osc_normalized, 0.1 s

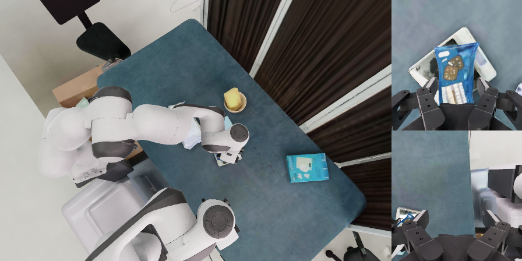R 323 -251 315, -1 2 -100, -100 3 1, 85. L 566 -75 46, 1 3 -100, -63 78 2, 62. Camera 311 -193 1189, 15 24 -96, 84 -54 0

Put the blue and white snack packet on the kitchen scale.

[0.000, 0.000, 0.000, 0.000, 0.000, 0.000, -1.00, 0.001, 0.002, -0.019, 0.000, 0.000, 0.000, -0.46]
